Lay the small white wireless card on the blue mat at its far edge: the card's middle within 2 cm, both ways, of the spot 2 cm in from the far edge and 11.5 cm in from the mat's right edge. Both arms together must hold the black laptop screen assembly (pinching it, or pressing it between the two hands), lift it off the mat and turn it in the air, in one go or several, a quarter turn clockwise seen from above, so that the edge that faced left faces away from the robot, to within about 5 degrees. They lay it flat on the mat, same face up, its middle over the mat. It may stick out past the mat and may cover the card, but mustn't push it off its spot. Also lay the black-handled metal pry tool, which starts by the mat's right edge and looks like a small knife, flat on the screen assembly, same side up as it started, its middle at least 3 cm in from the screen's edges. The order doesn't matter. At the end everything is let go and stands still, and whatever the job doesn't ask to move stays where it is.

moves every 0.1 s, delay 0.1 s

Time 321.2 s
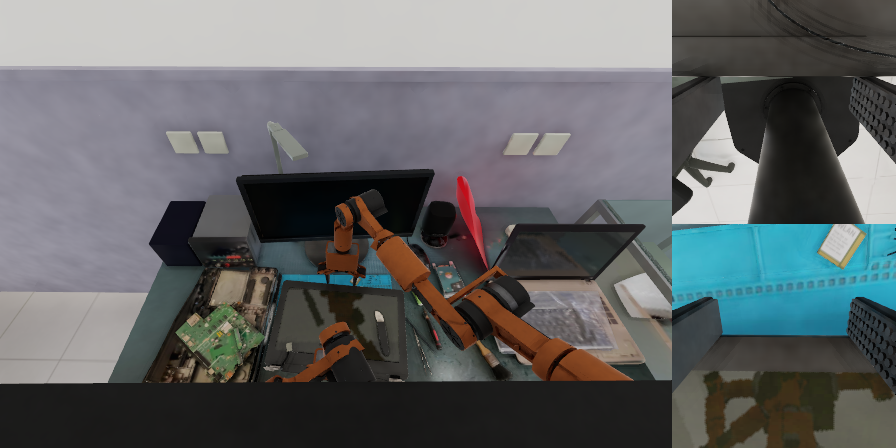C551 R503703356499600505599501488071e552621293 L496705287499600498599500488071e438647247 E500550

R511498494499508500500 L488496506501509500500
R513500493499510500500 L487498507502510500500
R514501492499510500500 L486499507502511500500
R512501492499511500500e514509498 L487499508501511500500
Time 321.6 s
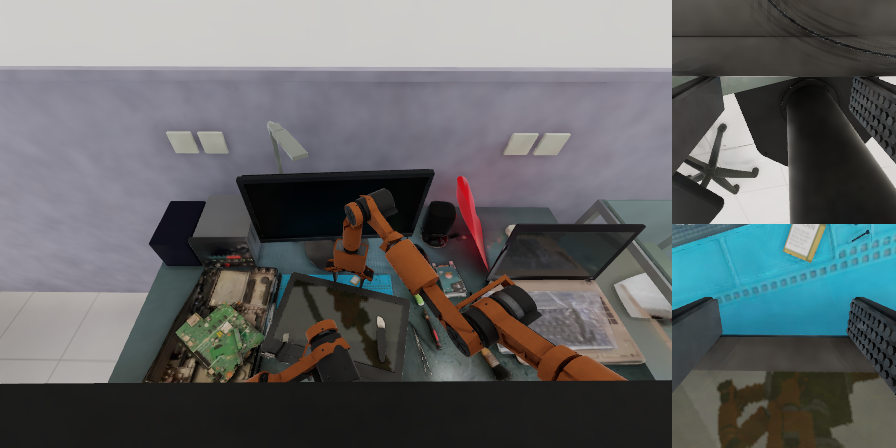C551 R508701355500600505596502472071e556624292 L491704288499600498596500472071e432648249 E500550

R512502491498511500500e515509499 L487499509501511500500e491502502
R513502491498511500500 L488499509501511500500e493502500
R512501490499511500500 L488499509501510500500
R511501490499511501500 L489499510501511499500
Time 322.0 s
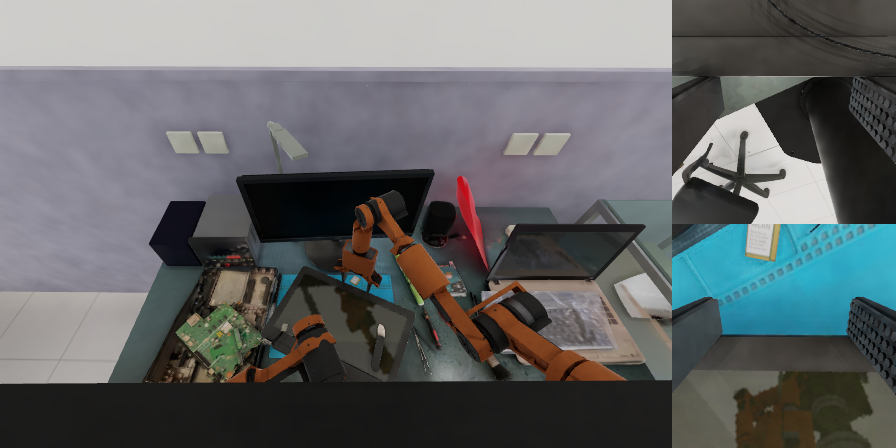C551 R515701353501600504588502453071e561628289 L484703291498600498588501452071e427649252 E500550

R511502490499511501500 L489500510501511499500
R510502489499511500500 L490500511501511500500e493501503
R509501488499511500500 L490499512501511500500e495501501
R509501488499511501500e512508494 L490499511501511499500
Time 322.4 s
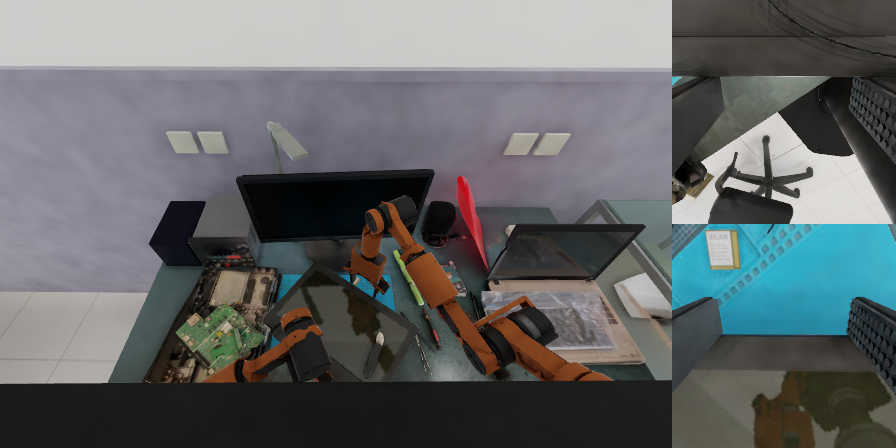C551 R520702350501600504579502439071e564632286 L479704294498600498579501439071e422649255 E500550

R507501487499511501500e513508494 L492500511501511499500
R507501487499510501500 L493500511501510499500
R506501486499510501500 L493499510501510499500e496500501
R503501489499507500500 L496499508501506499500e503501495
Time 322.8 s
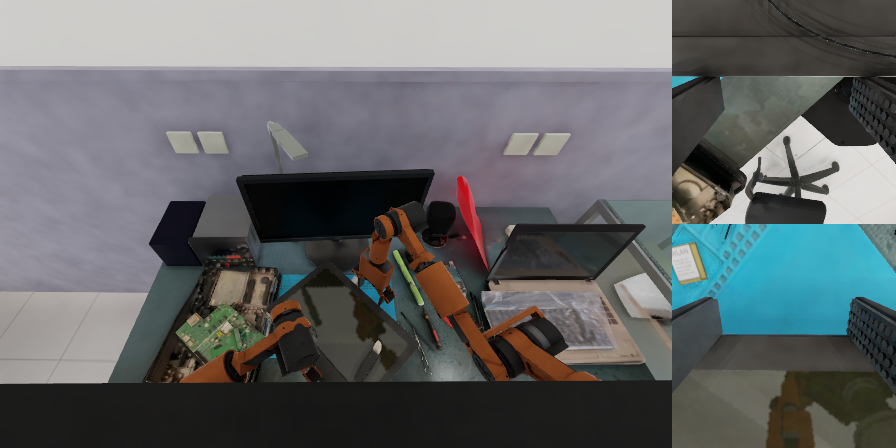C551 R524702345501600504567502426071e568635283 L474704297498600498567500426071e418649258 E500550

R502501489499506500500 L497499506501506499500
R503500486499508501500 L496499507501508499500
R503501484499509501500 L495499508500509500500
R502501486499508501500 L496500507500507500500e500500500
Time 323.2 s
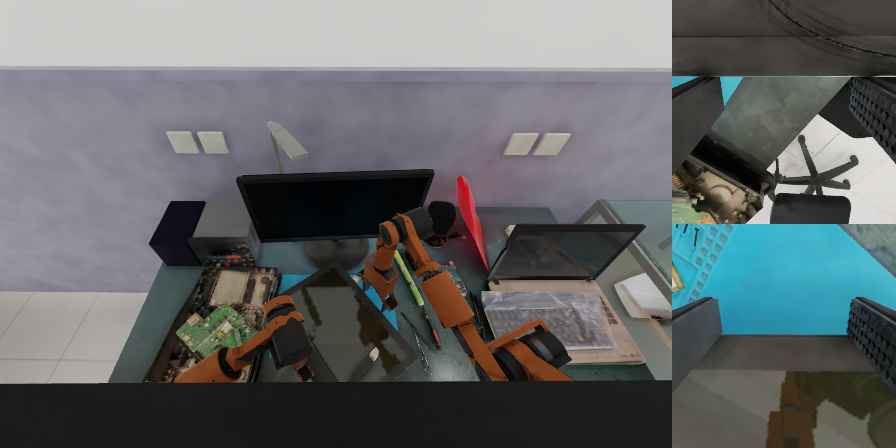C551 R527702340502600503556502417071e570638278 L471703300497600498556500417071e416649258 E500550

R501501486499508501500e507506493 L497500507501507499500e501501496
R501501485499508501500e508507491 L498499506501507498500
R501501485499508501500 L498499507501508499500
R501501484500509501500 L498499507501508499500
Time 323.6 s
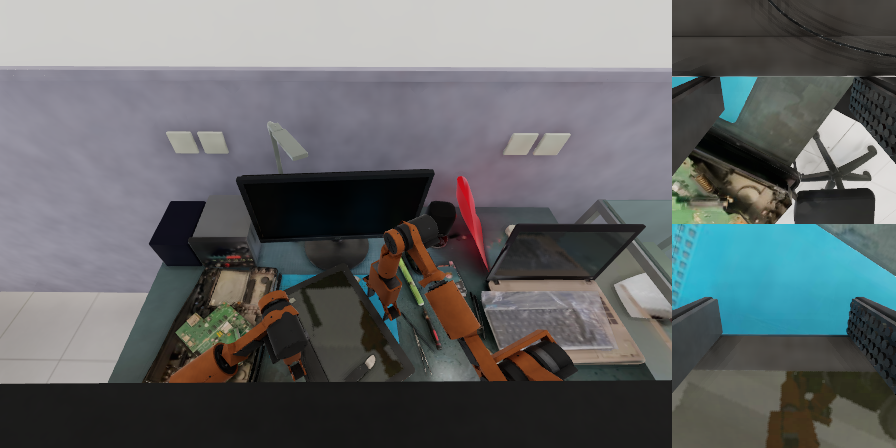C551 R529702335502600503545502411071e571641273 L468704302497600499545500411071e414649259 E500550

R500501484500509501500 L498500507501508499500e499500499
R499502484499508501500 L499501507500508499500e502501498
R499501484499508501500 L499501506500508499500
R499501484499508501500 L499500507501508499500
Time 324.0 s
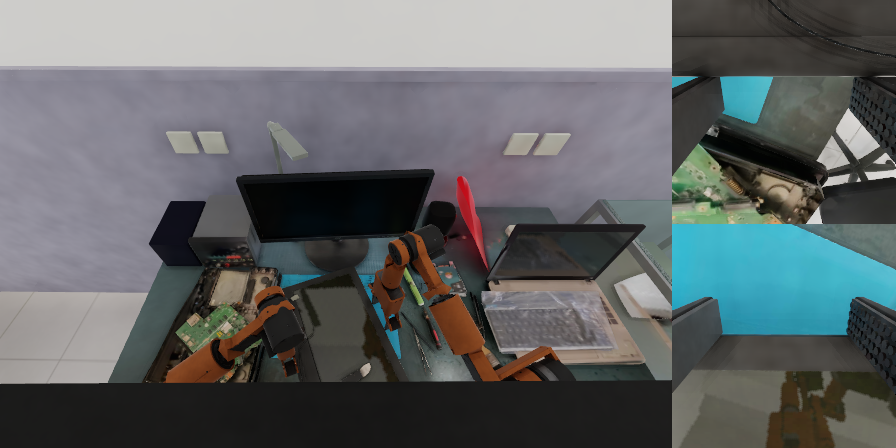C551 R530703329502600503533502406071e572643268 L466704304497600499533500406071e413649260 E500550

R498501490500505501500 L501500505501504499500
R498503490500505501500e505503494 L502501506500504498500e503501497
R498504487499508501500e505504492 L501503507500507498500e502501498
R498505486499508501500 L502504507501507499500
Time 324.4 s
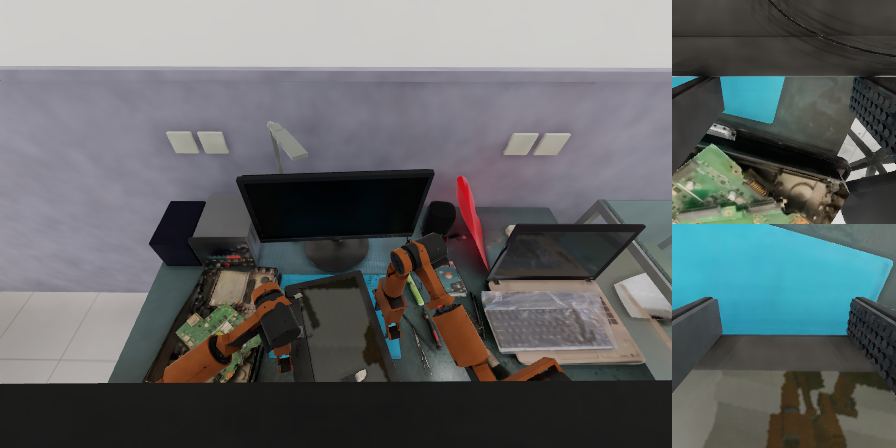C551 R531704324502600502523501403071e572645264 L464704306497600499523500403071e412648261 E500550

R498505486500508501500 L502504508501507499500
R498503491500505501500 L502502505500504499500
R496504492500504501500 L503504505500503499500
R497507492500506501500 L503508507500505499500e503501497
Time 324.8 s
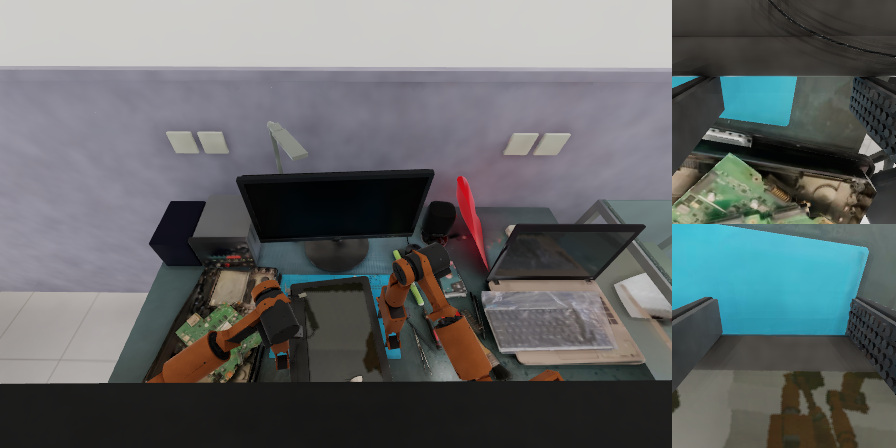C551 R532706319503600502512501401071e572647259 L463706309496600500512500401071e410648263 E500550

R497508491499506501500 L503508507500505499500e504501496
R496507492500505501500 L504506506500504498500
R496505494500504501500e504502496 L504504504501503498500
R496506496e506502499 L504505503501501499500
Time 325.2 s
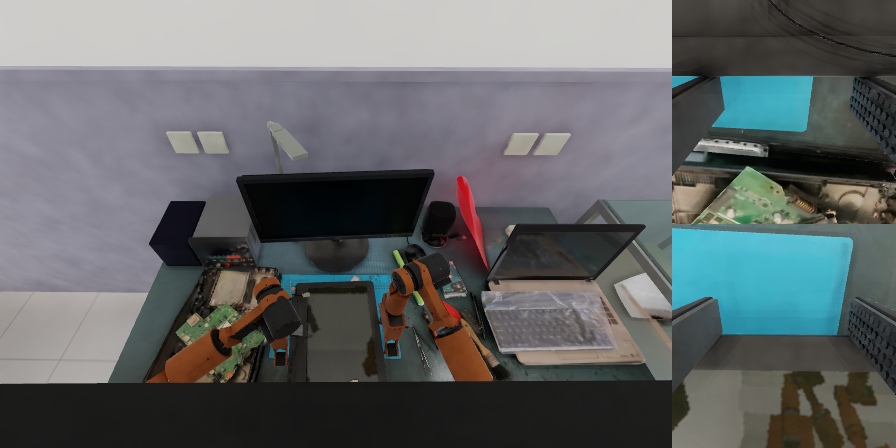C551 R532709316503600501504501400071e572648255 L463709311497600500504500400071e410648263 E500550

R497507497500501501500 L504507503500501499500
R497506497500502501500 L504507503e504501495
R496506497 L504506502500500499500e506502494
R496505498500501501500 L505505501500500499500
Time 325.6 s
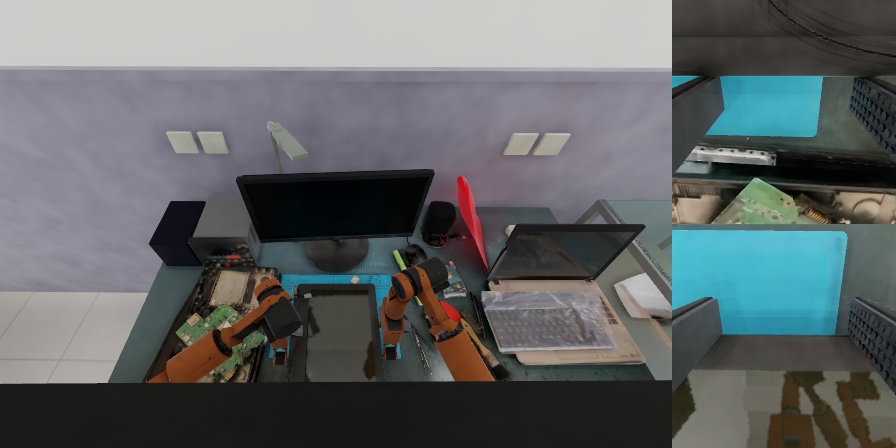C551 R532712315503600501501501400071e573648254 L463712312496600500500500400071e410648263 E500550

R496504498 L504504502
R496504499 L504503502500500498500
R496504499 L504504501
R497504500 L504504501
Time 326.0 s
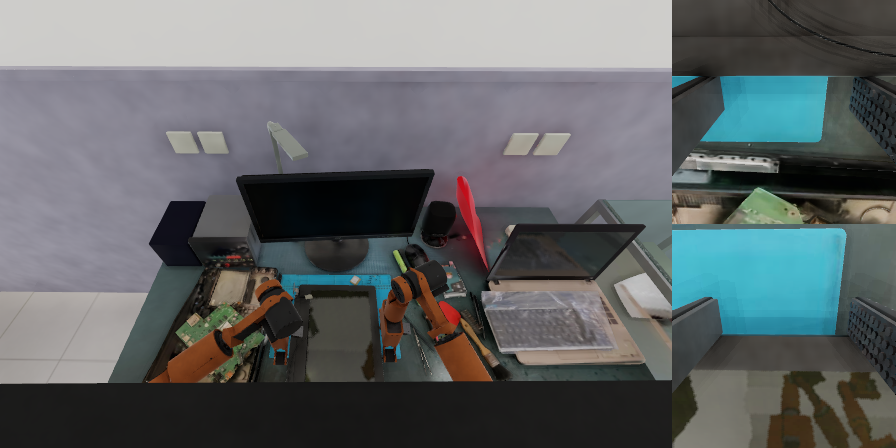C551 R532714314503600501499501400071e574648253 L463714313497600500499500400071e411648262 E500550

R497504500e505501502 L505504500e505502495
R496504500e505501503 L505504500e505502494
R497503500 L504503500
R496503500 L504503501
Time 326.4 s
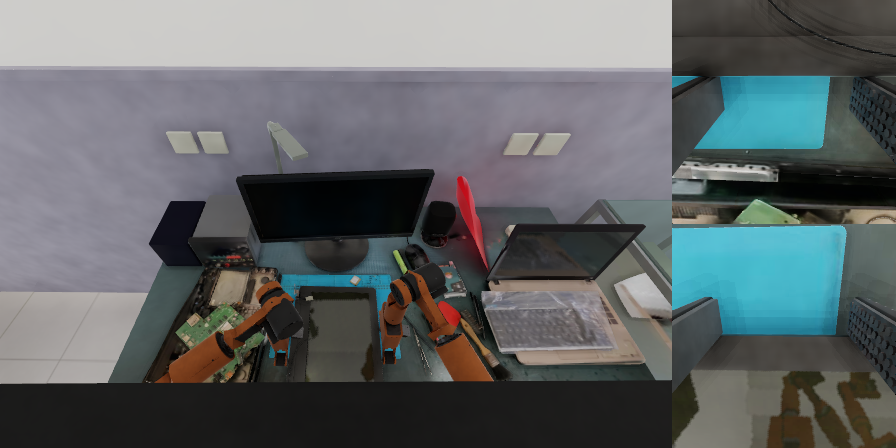C551 R532716314503600501499501400071e575649253 L463716313497600499498499400071e411648261 E500550

R496503500 L504503501
R496504500 L504503501
R496504500 L504504500
R496503500 L504504500
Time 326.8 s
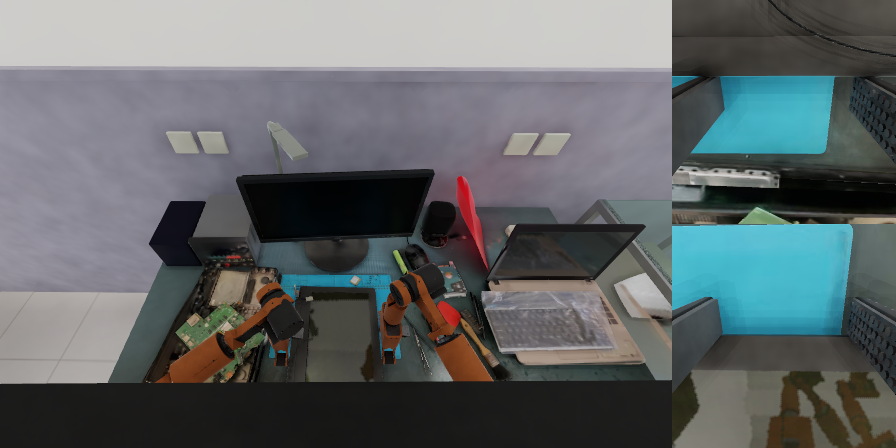C551 R532717314503600501499501400071e575649253 L463717313497600500499500400071e411649261 E500550

R496502500 L504502500
R496501500 L505501500
R496500501 L505500501
R496500501 L504500501
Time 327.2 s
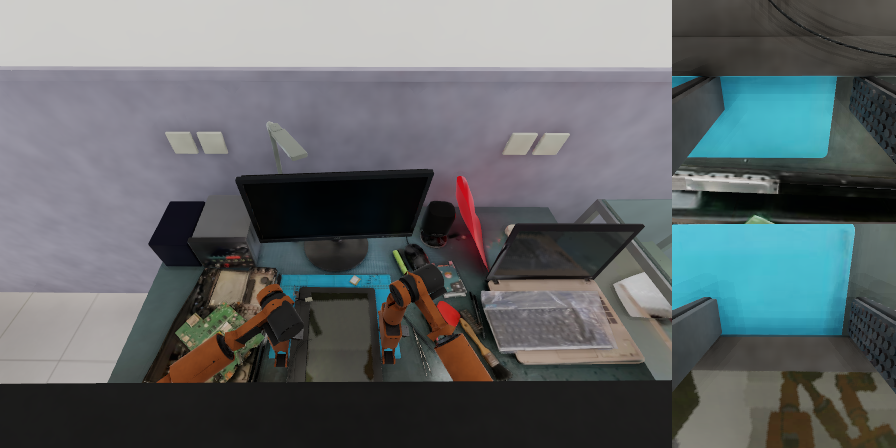C551 R532717314503600501499501400072e575649253 L462718313497600500499500400071e411649260 E500550

R497500500 L504500500
R496500500 L505499500
R496500500 L505499500
R497500500 L504500501
R497500500 L505500501
R496500500 L505499500
R496500500 L504499500
R497500500 L505500500
R497500500 L505500501
R496500500 L504499501
R500501500 L501499500
R504501500 L498500500
R505500500 L496499500
R506499500 L495499500
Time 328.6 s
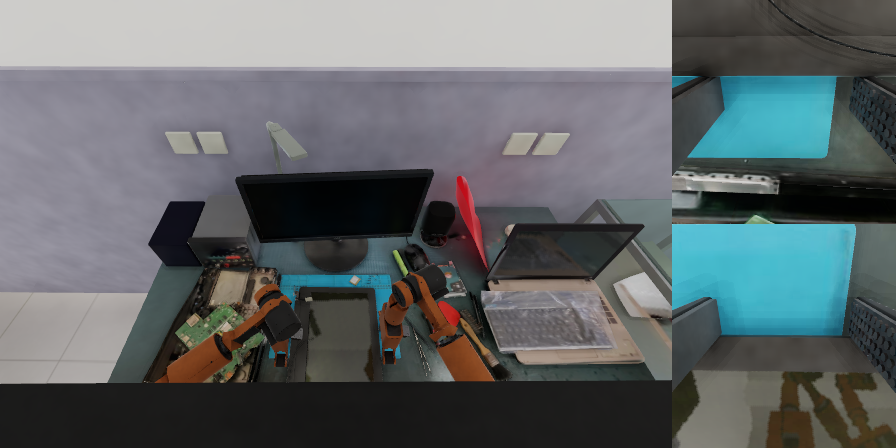C551 R532717314501600502500502400072e576649253 L463718313499600500499500400071e410649260 E500550

R507493500 L494492500
R507486501 L494486500
R507471501 L494471500
R507459500 L494459500
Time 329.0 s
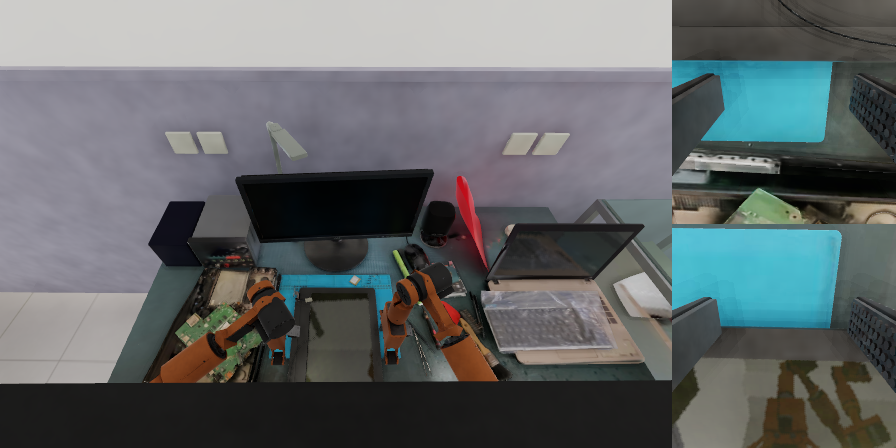C551 R532712313500600501501501400072e577649253 L461712313500600500500500400071e409649261 E500550

R506455501 L494455501
R506454501 L495454501
R503474502 L497475500
R501495502 L499495500
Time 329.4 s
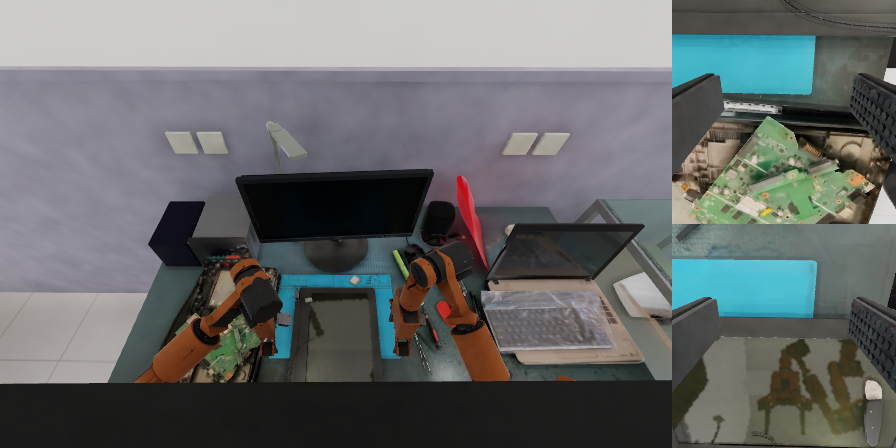C551 R536693314500600502500502400072e577648258 L459693314500600501500501400071e411647265 E500550

hold
hold
hold
hold
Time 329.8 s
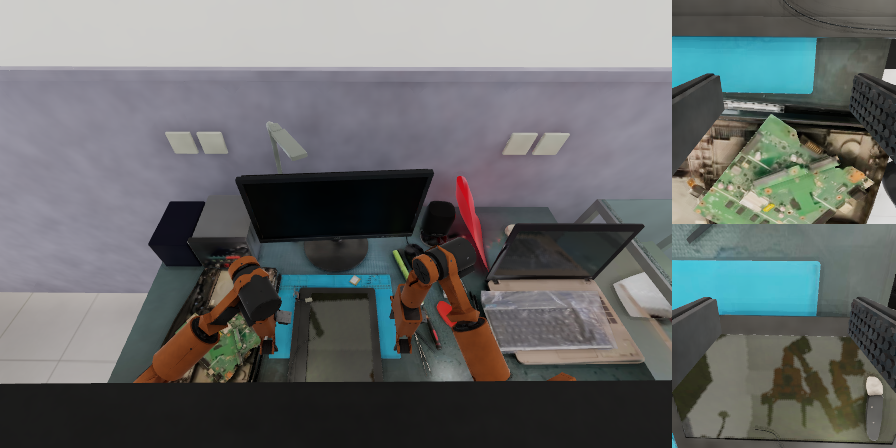C551 R536694314500600502501502400072e577647259 L459693314500600501500501400071e411647266 E500550

hold
hold
hold
hold
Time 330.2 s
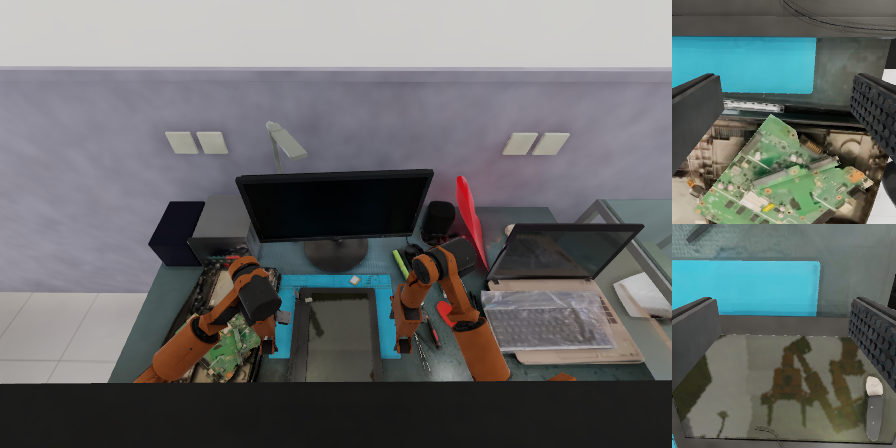C551 R536694314500600502501502400072e577647259 L459693314500600501500501400071e411647265 E500550

hold
hold
hold
hold
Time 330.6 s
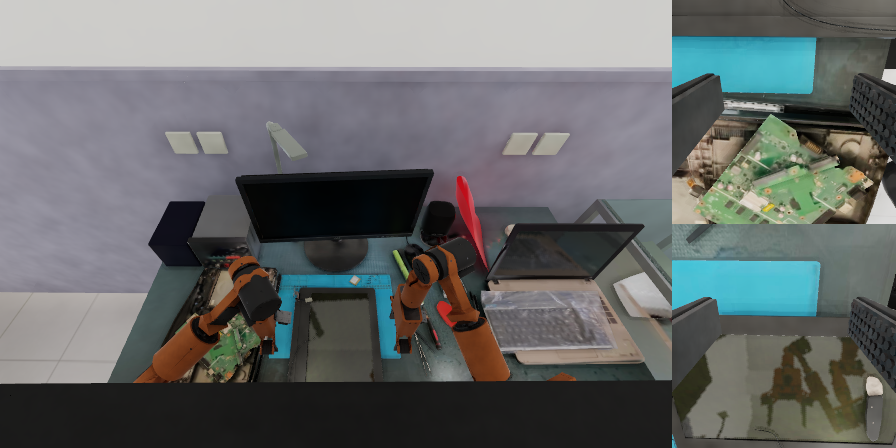C551 R536694314500600502501502400072e577647259 L459693314500600501500501400071e411647265 E500550

done
